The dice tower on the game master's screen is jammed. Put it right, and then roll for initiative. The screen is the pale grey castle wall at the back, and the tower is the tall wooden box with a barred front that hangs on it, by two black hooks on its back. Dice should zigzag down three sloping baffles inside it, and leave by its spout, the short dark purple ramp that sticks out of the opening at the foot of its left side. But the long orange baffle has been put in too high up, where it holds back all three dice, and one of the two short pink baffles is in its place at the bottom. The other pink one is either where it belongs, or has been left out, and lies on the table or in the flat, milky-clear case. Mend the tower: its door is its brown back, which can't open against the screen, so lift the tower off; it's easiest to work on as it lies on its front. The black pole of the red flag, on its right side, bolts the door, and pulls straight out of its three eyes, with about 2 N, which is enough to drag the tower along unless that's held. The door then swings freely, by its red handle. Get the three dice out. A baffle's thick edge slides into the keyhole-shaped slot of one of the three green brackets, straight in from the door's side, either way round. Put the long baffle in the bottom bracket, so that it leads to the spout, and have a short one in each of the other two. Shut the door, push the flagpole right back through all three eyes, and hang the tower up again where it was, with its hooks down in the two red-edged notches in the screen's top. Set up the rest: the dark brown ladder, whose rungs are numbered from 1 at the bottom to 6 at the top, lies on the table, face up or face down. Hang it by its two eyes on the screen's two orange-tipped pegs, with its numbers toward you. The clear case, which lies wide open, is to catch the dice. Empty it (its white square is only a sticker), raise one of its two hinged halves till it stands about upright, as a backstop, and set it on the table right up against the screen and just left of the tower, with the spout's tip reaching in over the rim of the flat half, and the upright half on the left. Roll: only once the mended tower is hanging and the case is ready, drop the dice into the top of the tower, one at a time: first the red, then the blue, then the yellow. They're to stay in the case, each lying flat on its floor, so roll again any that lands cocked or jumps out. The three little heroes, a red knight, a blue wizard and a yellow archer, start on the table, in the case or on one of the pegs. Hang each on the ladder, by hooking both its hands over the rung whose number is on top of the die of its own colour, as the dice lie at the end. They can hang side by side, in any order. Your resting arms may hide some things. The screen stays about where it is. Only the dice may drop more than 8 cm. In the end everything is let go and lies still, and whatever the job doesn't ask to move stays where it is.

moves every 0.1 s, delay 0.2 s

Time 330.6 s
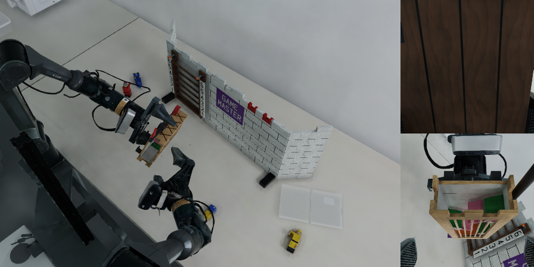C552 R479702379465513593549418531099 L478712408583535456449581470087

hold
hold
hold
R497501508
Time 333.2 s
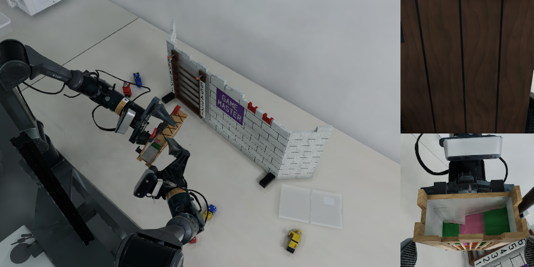C552 R476702388465513593552420530099 L478712408583535456449581470087

R495501516
R495501515
R497501509
R499500504
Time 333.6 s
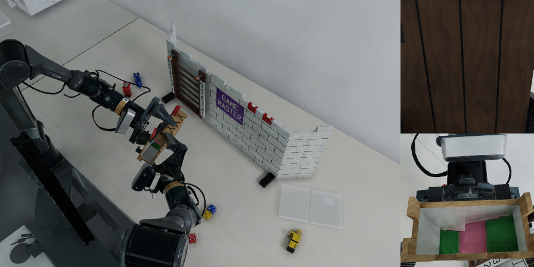C552 R474703393465513593552420531099 L478712408583535456449581470087

hold
hold
R500499500502499498460
R500500500502499498460
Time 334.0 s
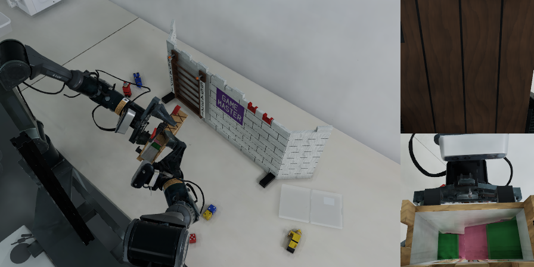C552 R474703394465513593552420530099 L478712408583535456449581470087

R499499500501499499460
R498499500501499499460
R499499499501499500460
R499499499501499499460
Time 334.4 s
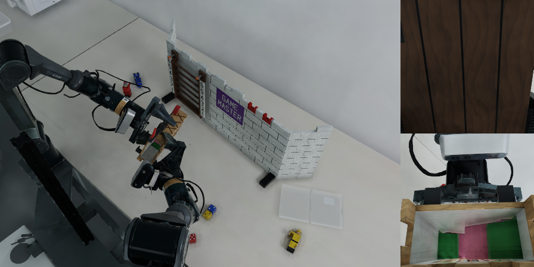C552 R474704394465513593551420530085 L478712408583535456450581470087

hold
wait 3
L500500500500500500514
L500500500500500500514
L500500500500500500512
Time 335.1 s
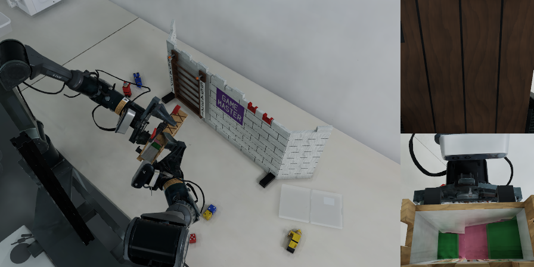C552 R474703394465513593551420530085 L478712408583535456450581470087

R500498500 L499502501
R500498500 L499503501
R500498500 L499503501
R500498500 L499502501
R500498500 L486498507
R500498500 L474494514501499502500
L467486528502495501500
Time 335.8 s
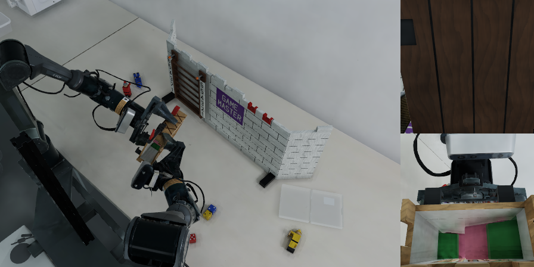C552 R473704394464513592550419531085 L478711408583534456450581470099

L467481538503491500500
R506501516491505504490 L482474554504479496500
R511498532484509507490 L496472563505470494500
R521485548478520514490 L498472571504464494500
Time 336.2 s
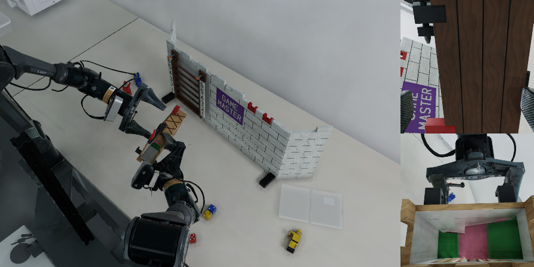C552 R474705394465516592551420533085 L469702420588532466457584467099

R529473555476529518490 L495471577503460495500
R535466543478536522490 L484469579501458495500
R538462530481540525490 L477468578499458494500
R544464515486543526490 L465469574496458494500
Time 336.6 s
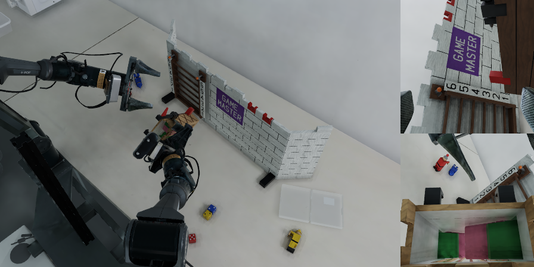C552 R481702410487538591571439536085 L469691442597524505480588457099

R549465507489545525490 L457470570493458494500
R558471500492547524490 L446476561488459494500
R565477495493547522490 L439481555484459494500
R568489486494547523490 L429487545480459491500
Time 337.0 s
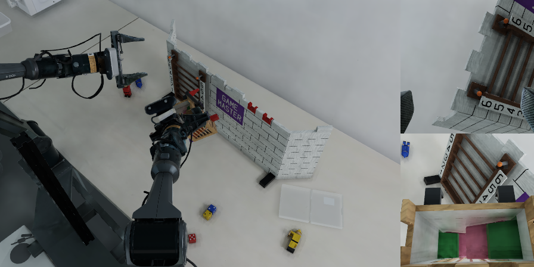C552 R495694413517554583594466502085 L457678464587516546511585449099

R569498479494547523490 L423491537477458489500
R565503472495546523490 L419496524475459486500
R560504469496545522490 L418500515474460485500
R552502480498536516490 L423510499471464483500
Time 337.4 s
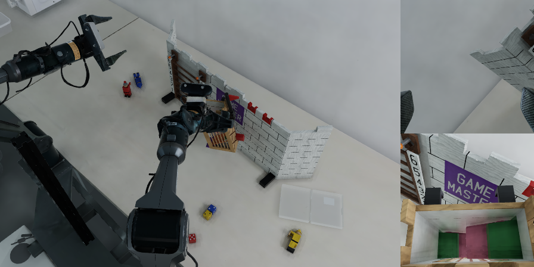C552 R516694408540567562589488456085 L434672476562520576546569444099

R546500492499527511490 L428518486468467482500
R535497504500515505490 L443527468464475481500
R527495510501507501490 L456531455463481481500
R517493507501503499490 L475530452468490485500
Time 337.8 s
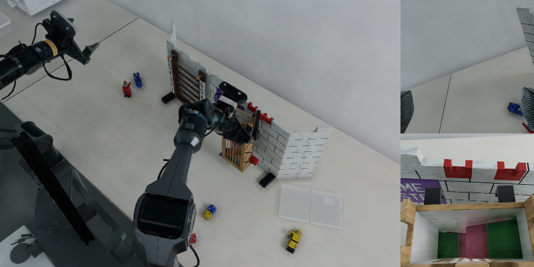C552 R530697404547576545570499429085 L410674473537535586579536451099

R510492503 L487526453473495488500
R507491501 L494520464480499493500
R506490500 L496515472485500495500
R506490500 L498510484491501498500
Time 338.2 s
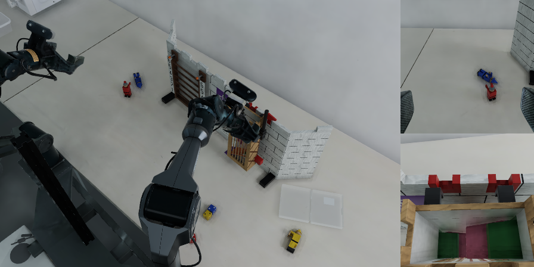C552 R533698405547577544569499428085 L404680458538552576588505453099

R506490500 L498507492495501501500
R505492500 L498505497498501503500
R504495499 L498505499499501504500
R503498498 L497505499499500504500
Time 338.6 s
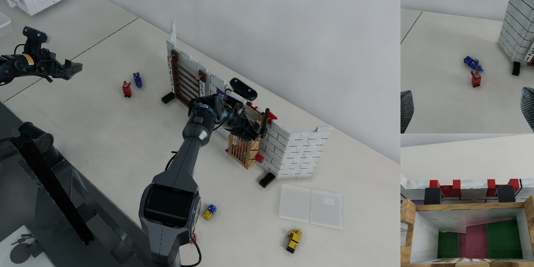C552 R534696406547576545569500427085 L404681454541556572588497452099

R502499498 L497505499499500504500
L497504500499500503500
L498503500
L499502500
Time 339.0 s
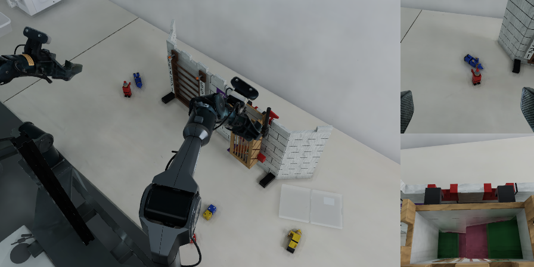C552 R534696406548576544568499427085 L404682454540557572588499452099

hold
hold
hold
R505500505500500501490
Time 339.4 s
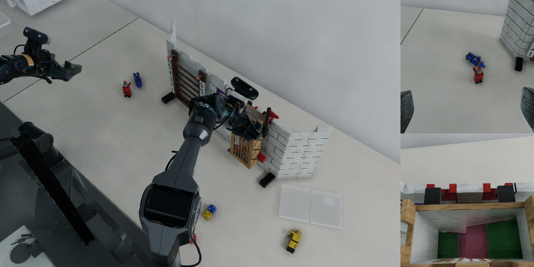C552 R534696406548576544568499427085 L403682454539557572588500452099

R510501509500500502490
R512504511499501503490
R511509511499501504490
R506514507499501504490
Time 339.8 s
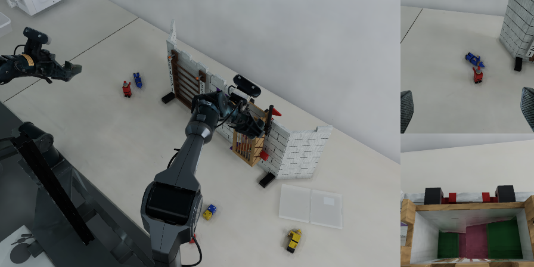C552 R537695408548576544568499427085 L403682454540557572588499452099

R502517504
R499517502
R499518502
R498519503
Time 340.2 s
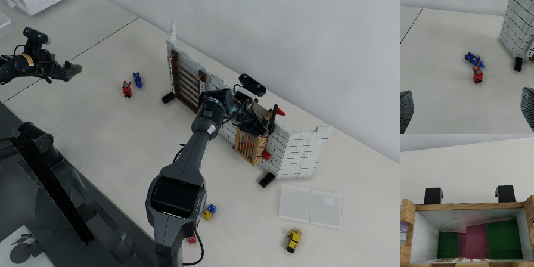C552 R539697409547577543568500427085 L403682454540557572588499452099

R498518503500499501490
R498513503
R498509503
R498507502
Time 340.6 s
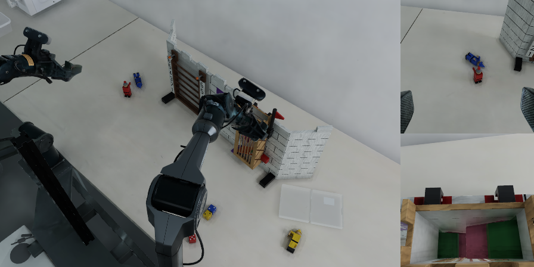C552 R539701409546578543568500427085 L403682454540557572588499452099

R498506502
R498506502
R498505502
R499503502
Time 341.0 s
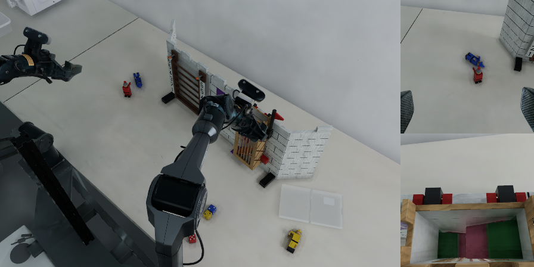C552 R538702409546578543568500427085 L403682454540557572588499452099

R499502501
hold
hold
hold
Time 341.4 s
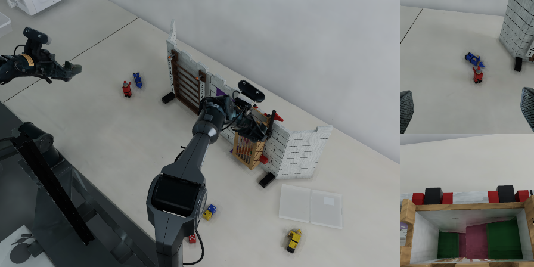C552 R538703409546578543568500427085 L403682454540557572588499452099

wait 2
R500504500
R499508500
R500508500
R500505500
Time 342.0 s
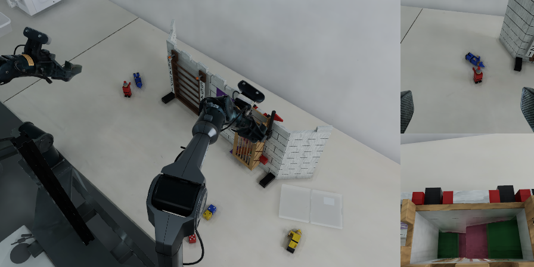C552 R538704409546578543568500427085 L403682454540557572588499452099

R500504499
R499504499
R499504499499500501516
R499504499499500501516
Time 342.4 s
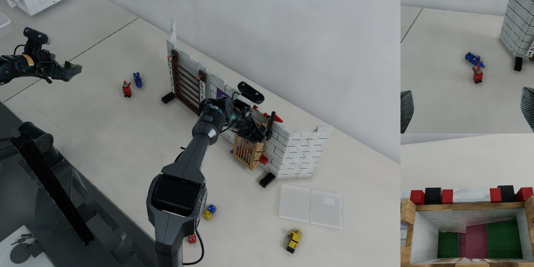C552 R538704409546577544568501427085 L403682454540557572588499452099

R499503499499500501514
R500504497
R500504496
R500504496
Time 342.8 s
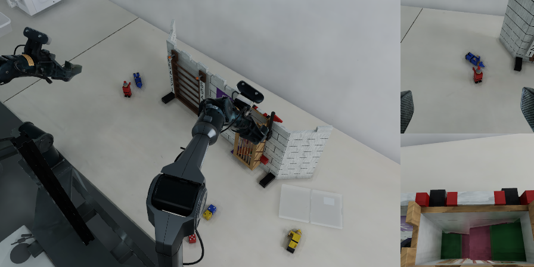C552 R538704410546577545569501427099 L403682454540557572588499452099

R500504497
R494492490
R487481484
R487477472496500502500
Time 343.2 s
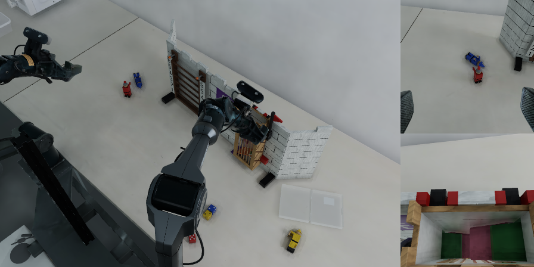C552 R538704410546577544569501428099 L403682454540557572588499452099

R488476464494498502500
R502504455488492506500
R515532447482488509500
R522550440482484512460
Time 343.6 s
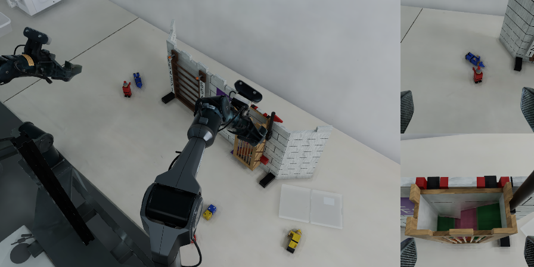C552 R535697401543580542571498430099 L403682454540557572588499452099

R520555438485481514460
R521550440494479514460
R525544445502478513470
R540536456511479509483
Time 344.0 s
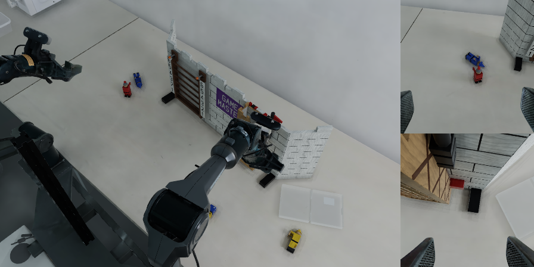C552 R544715379522593530583498445054 L403682454540557572588499452099

R553531466516480505494
R565527477518483501500
R572522484519485498500
R574515485520489493500
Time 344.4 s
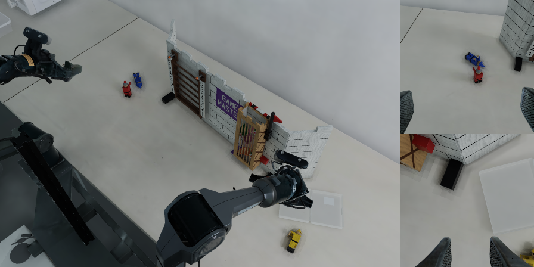C552 R560728365504589545592514464037 L403682454540557572588499452099

R573512482520491490500
R565511478518493488500
R560510475516495487500
R548508477514497488500
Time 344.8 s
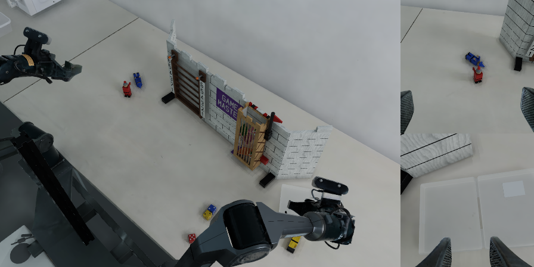C552 R585735358508578563596510475037 L403682454540557572588499452099

R539506479512498489500
R527503485509498492500
R519500489507498494500
R509497496505498497500
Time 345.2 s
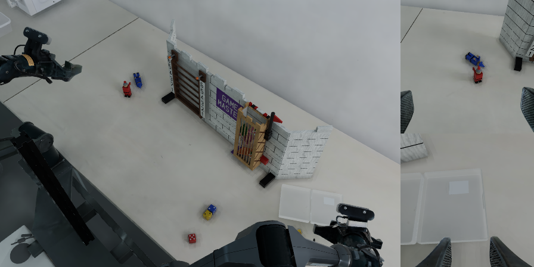C552 R600740349516568571597501477037 L403682454540557572588499452099

R503496501503499499500
R500495504
R499495504
R499495504
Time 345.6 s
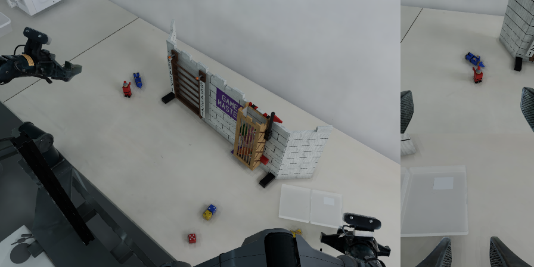C552 R603740347518566573597498478037 L403682454540557572588499452099

R499495504
R499495504
R499497503
R499498502
hold
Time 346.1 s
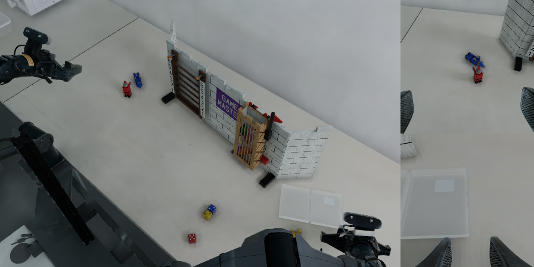C552 R603739348517565574598499478037 L403682454540557572588499452099

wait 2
R501505510501499500500
R502512521
R503518529
R504523533499499500500
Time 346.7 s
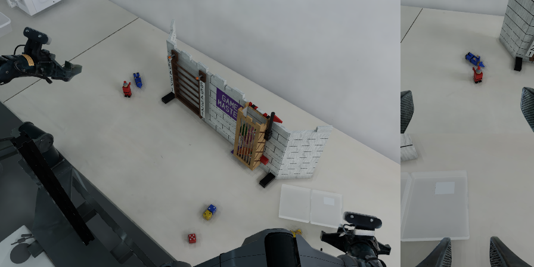C552 R603740350517564575598500478037 L403682454540557572588499452099

R506523528
R508522523
R508518517
R507515513
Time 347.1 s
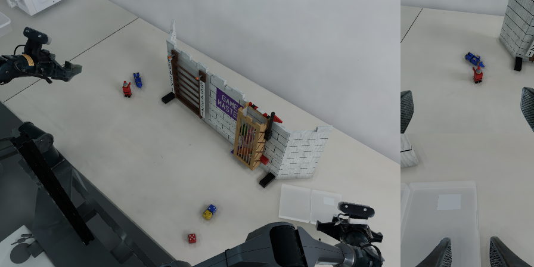C552 R603746360514564575598501480037 L403682454540557572588499452099

R505510508
R504506503
R504504501
R504503500
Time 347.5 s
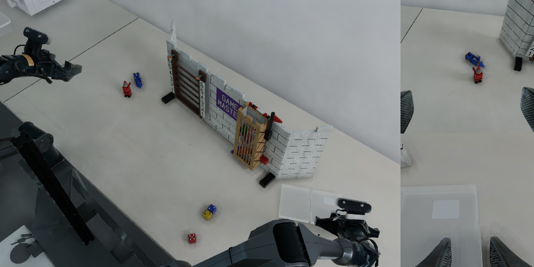C552 R604749363515564575598501480037 L403682454540557572588499452099

R504503500
R503503500
R502503500
R501502500
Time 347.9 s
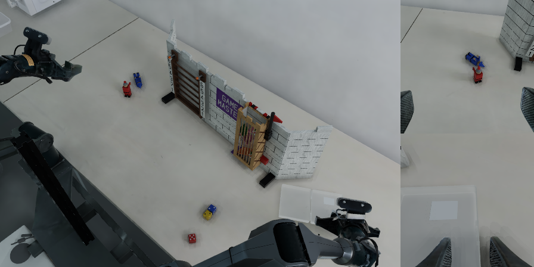C552 R605750363516565575598500479037 L403682454540557572588499452099

hold
hold
hold
hold
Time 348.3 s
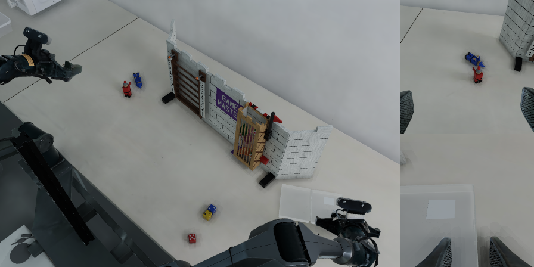C552 R605750363516565574598499479037 L403682454540557572588499452099

R500500500500500499464 L506500515503500503500
R500500500500500500464 L512500530506501505500
R496486499501500500479 L527502549512504508500
R491471498501500502500 L539502559516508509500
R469458492501502505500 L554507555519515510460
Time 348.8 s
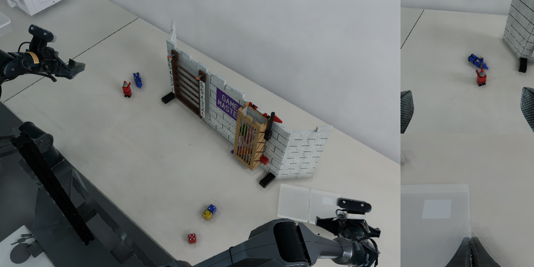C552 R605750363517565574598499479002 L407684461537557573587505451099

R448450486501504509500 L564511547519519509460
R430453484502505511499 L573518530516524506460
R422459484502505512499 L578524517513527505460
R418467483502505513499 L579530501510530503460
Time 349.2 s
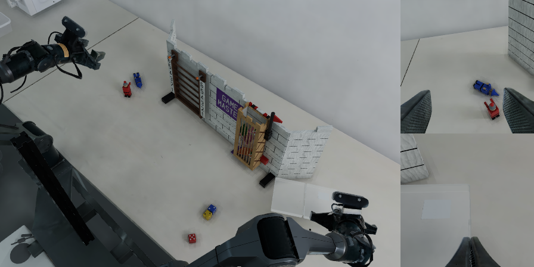C552 R593736361516566574597503476002 L425690479544550575575526439054

R415473484502505513499 L578532491508531501463
R412483489502506512499 L573535479507531499478
R410491495501506511499 L570537472506531499500
R416500514499508508499 L563539461503531498500
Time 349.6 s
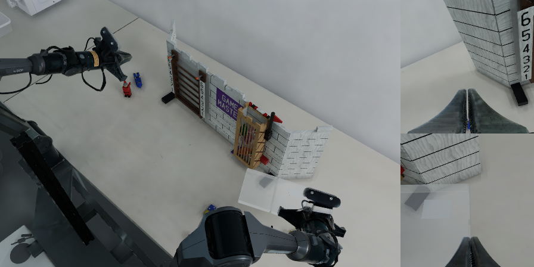C552 R566726356513567573594515470002 L450703478565547560550533420000

R424505531498510504499 L557540454499530496500
R442508552496512498499 L549540443496531496500
R457509564495514494499 L543540436493531496500
R462506562496516491499 L534538430489531495500
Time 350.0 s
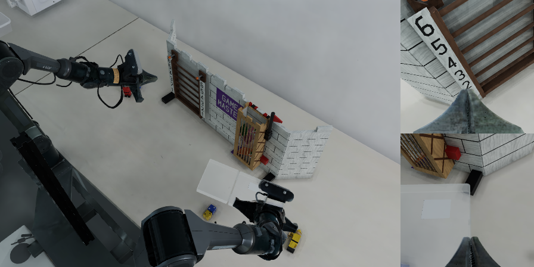C552 R539726364514570570592517464002 L469718466581547535521533408000

R461503555497517490499 L528537426486531495500
R461501538499516491499 L518533426485529496500
R464498527501513492499 L511529426484527497500
R475493518504510493499 L504522436485522497500
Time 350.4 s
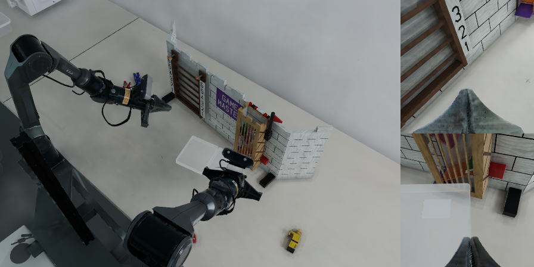C552 R524728385532570564588504452002 L478732444589546500491519402000

R482492512504507493499 L500516444486519497500
R492494506503505496499 L498510457488514498500
R499496503502504498499 L498505467491511498500
R502497502501503499499 L498501479494507499500
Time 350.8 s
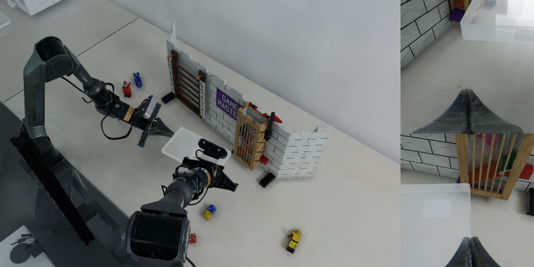C552 R516727389540566563585500447002 L479740426587543475470505405000

R503498501 L499499487497504499500
R503498501 L499498492
R503498501 L499498493
R502498501 L500498494
